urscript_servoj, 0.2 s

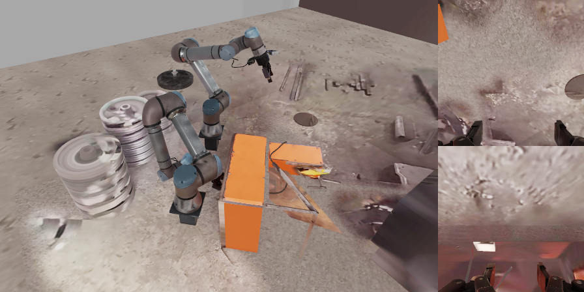R joints 47 -148 -140 153 -56 -29, 185 -109 84, 81 -1 -58, 0 100 0, 56. L joints 72 -127 113 -103 -82 -15, 372 375 565, 48 -1 -88, 2 100 0, 87. Camera 323 -1161 1316, -14 74 -65, 98 18 0
servoj([0.8155, -2.5810, -2.4438, 2.6700, -0.9828, -0.4981]) # right
rq_move(93) # right
servoj([1.2484, -2.2146, 1.9669, -1.7994, -1.4302, -0.2563]) # left
rq_move(2) # left

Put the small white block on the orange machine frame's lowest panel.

halt
